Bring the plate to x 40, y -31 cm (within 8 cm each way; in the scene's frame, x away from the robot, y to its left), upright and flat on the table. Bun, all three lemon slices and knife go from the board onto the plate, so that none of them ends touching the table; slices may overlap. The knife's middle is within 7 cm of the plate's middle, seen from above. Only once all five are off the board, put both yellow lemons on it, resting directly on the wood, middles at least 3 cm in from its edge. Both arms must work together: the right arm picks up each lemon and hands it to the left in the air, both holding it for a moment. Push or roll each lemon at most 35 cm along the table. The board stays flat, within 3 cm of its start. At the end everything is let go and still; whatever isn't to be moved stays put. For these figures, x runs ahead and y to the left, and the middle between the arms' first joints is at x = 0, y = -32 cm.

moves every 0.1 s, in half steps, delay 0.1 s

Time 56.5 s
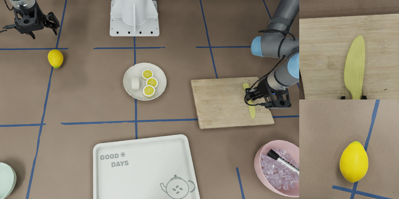C565 R393668400497600506404499471087 L622695343500600507400500496022

L494502500500502500482
L494502500500502500482
L494502500500500500485
L494502500500500500485
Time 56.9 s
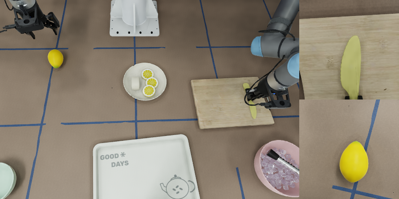C565 R393668400497600506404499471087 L622695343500600507400500496015

L494502500500500500485
L496502501
L496502501
L496502501
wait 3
L498490501
L498478501
L498454501
L500434500
L502430501
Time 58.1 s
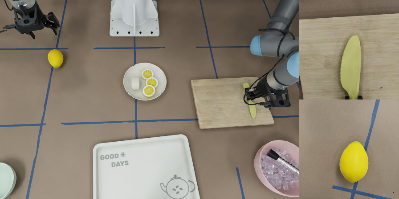C565 R393668400497600506404499471087 L621692343500600508400500497015

L502436501
L502454501
L500470500
L500482500
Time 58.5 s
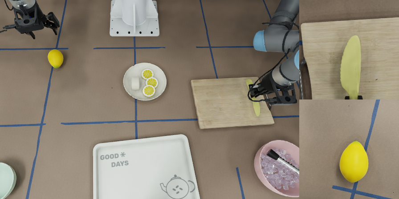C565 R393668400497600506404499471087 L621686343500600508400500497015

L500490500
L501494498
hold
hold
